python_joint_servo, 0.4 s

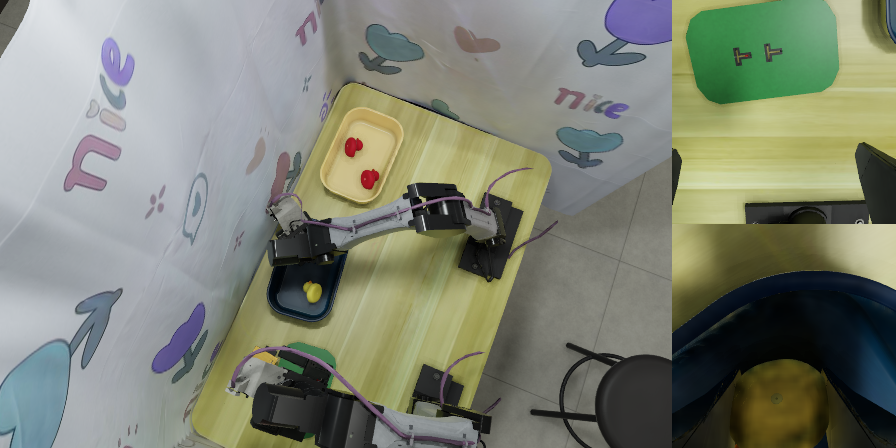R joints 32 124 92 -42 26 57, 411 -31 24, 43 -24 -87, -49 -87 0, 39. L joints 11 86 111 -86 5 10, 282 274 313, 49 1 -87, -1 -100 -1, 87. Camera 234 183 1348, 9 -22 -97, -93 -38 0
right.servo_j([0.552, 2.164, 1.608, -0.739, 0.446, 0.996])
right.gripper.move(0.039)
left.servo_j([0.186, 1.496, 1.940, -1.503, 0.084, 0.172])
left.gripper.move(0.087)

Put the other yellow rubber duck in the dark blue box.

right.servo_j([0.557, 2.166, 1.600, -0.743, 0.482, 1.017])
right.gripper.move(0.028)
